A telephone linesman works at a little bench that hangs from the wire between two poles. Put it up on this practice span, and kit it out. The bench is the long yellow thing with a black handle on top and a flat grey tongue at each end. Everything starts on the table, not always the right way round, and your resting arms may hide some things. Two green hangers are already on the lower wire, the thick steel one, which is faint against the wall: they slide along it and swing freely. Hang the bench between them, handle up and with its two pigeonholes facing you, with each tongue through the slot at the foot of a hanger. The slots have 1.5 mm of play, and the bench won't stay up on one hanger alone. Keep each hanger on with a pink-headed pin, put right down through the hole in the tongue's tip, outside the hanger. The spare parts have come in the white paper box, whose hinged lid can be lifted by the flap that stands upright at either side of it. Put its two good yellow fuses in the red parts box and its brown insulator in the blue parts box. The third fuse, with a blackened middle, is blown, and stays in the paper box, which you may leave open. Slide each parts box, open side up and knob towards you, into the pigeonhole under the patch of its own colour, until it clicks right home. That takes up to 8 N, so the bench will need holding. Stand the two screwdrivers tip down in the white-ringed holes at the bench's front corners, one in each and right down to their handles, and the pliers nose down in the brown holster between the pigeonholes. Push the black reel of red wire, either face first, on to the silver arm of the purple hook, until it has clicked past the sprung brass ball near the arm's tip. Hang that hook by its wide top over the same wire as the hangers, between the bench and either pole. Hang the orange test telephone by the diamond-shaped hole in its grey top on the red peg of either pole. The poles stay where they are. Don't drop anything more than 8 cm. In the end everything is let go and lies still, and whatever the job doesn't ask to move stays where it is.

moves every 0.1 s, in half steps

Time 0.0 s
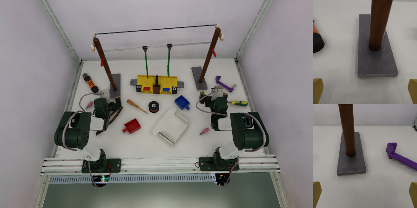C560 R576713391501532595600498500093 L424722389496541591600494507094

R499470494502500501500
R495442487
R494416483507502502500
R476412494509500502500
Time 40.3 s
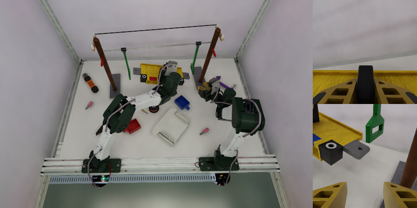C560 R560705399438513578578501562037 L509688416488514598597523508016

L502524501497498505490
L502524501497500505490
L504524501497500505490
L504524501497500505490
L504524501
L504524501
L504524501
L504524501
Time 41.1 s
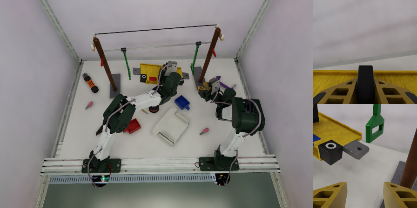C560 R560705399438513578578501562037 L509688416488514598597523509016

L504522501
L504522501
L502516501
L502510501
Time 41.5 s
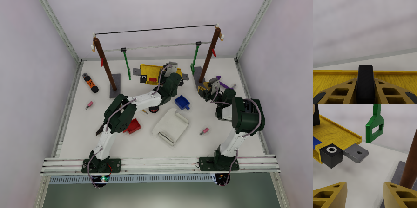C560 R560705399438513578578501562037 L509690416487515598596525509016

L502506501
L502506501
L494516501498502500490
L490522502498506500490
L488528503498508500490
L488528501498508500490
L483512504498504500490
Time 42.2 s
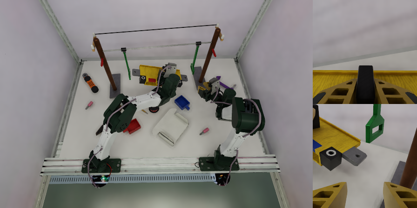C560 R560705399438513578578501562037 L508692417487516598596526508016

L481490507501502498490
L486486503
L490486502
L494486500501504496490
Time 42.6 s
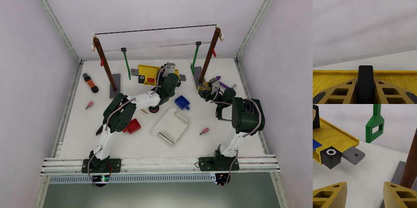C560 R560705399438513578578501562037 L506693418486516598596527509016

L495486497503506495490
L495486497503506495490
L497486497503506495490
L495488497501506496490
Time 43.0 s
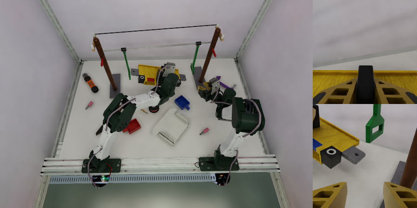C560 R560705399438513578578501562037 L506692418486515598596527509016

L495488497501506496490
L495488497501506496490
L495488497501506496490
L495488497501506496490
L495488497501506496490
L495486497501504496490
L497478497503504495490
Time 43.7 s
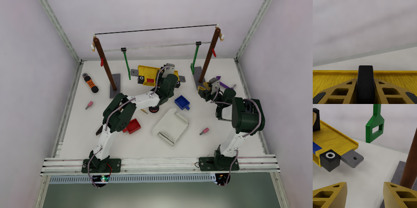C560 R560705399438513578578501562037 L505695418487517598596528508016

L500472498505502495490
L501470496505502495490
L499472496505500495490
L499472496505500495490
L499472496505500495490
L499472496505500495490
L499472496505500495490
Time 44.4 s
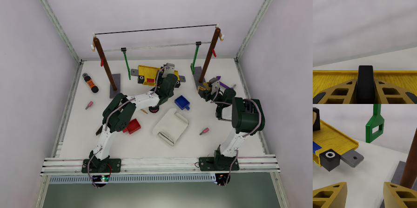C560 R560705399438513578578501562037 L505694418488517598596527507016

L499474496505500495490
L500480498
L501492498
hold
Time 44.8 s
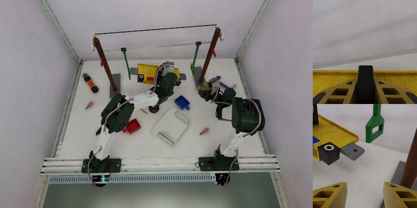C560 R560705399438513578578501562037 L505690417488515598597525508016

L502508500
L502508500
L502508500
L502508500
L502508500
L502508500
L502506500
L502506500
L502506500
L502508500
L502506500
L502506500
L502506500
L502506500
L502508500
L502506500
L500506500
L500506500
L500506500
L500506500
L500506500
L500506500
L502506500
L502504500
L500504500
L489504507
L481504513500496500490
L473504517500494500490
L466500521500494500490
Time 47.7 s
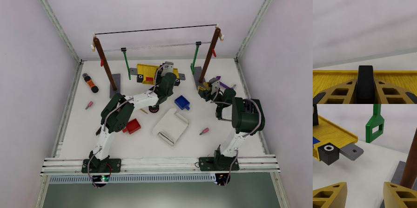C560 R560705399438513578578501562037 L503691418487515598596525509016

L461500518
L460500512
L462496504
L464484497502504500490
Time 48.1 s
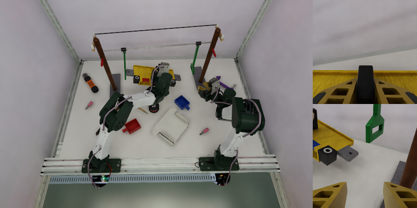C560 R560705399438513578578501562037 L498696420485517597596527510016

L467468494505504497490
L472460495509506494490
L477458498509504494490
L479464499507504496490
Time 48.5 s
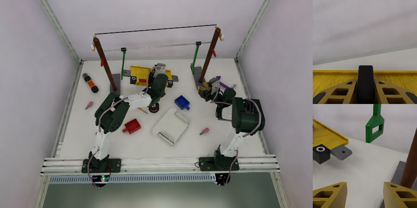C560 R560705399438513578578501562037 L493694418487517598596526509016

L481470499506504499490
L479476499
L479476499
L484476500
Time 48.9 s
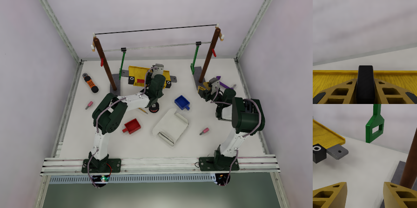C560 R560705399438513578578501562037 L491694417488517598596527508016

L488474503
L493472504
L495472503
L495474503
L495474503
L495474503
L495474503
L495474503
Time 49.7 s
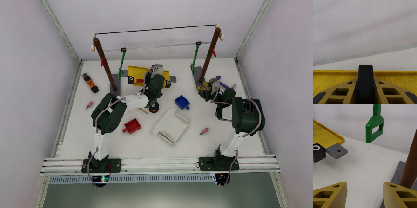C560 R560705399438513578578501562037 L490694417488516598596526507016

L495476503
L497482503
L499492502
hold
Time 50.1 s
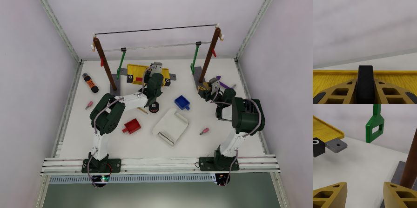C560 R560705399438513578578501562037 L490691417488514598597525508016

L502504501
L502504501
L502504501499500494490
L502504501499500488490
L502504501500498485490
L502504500500498484490
